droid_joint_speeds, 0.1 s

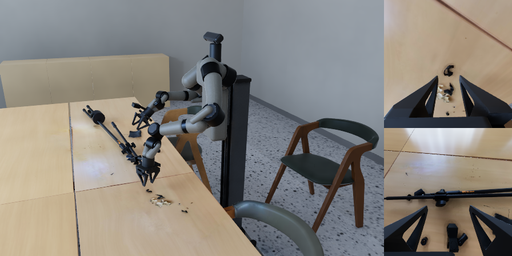R joints 43 53 34 -149 59 49 11, 412 -280 154, 73 9 -68, 13 -99 1, 89. L joints -27 49 -51 -106 -1 64 -40, 449 223 48, 7 0 -100, -87 -49 -6, 45. Torso joints 690. Base. Camera 700 1618 832, -30 -89 -34, -95 32 0

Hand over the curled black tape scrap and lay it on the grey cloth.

[0.00, 0.00, 0.00, 0.00, 0.00, 0.00, 0.00, 0.01, 0.03, -0.06, 0.00, 0.09, -0.03, -0.04, 0.00, 0.48, 0.000, 0.000, 0.000, 0.00]
